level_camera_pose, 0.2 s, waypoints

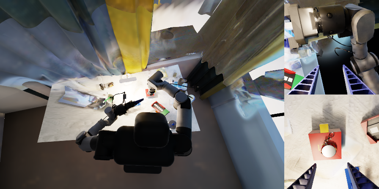R 87 1194 408, -1 100 0, 11 0 -99, 61. L 17 1027 283, 88 -12 46, -5 -98 -17, 50. Camera 1297, 1 95 30, 100 -1 0
R522799352499600500511500401061 L504757321588488546495402483050

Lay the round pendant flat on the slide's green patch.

R521798353499600500515500401060 L504757321588488546495402483051
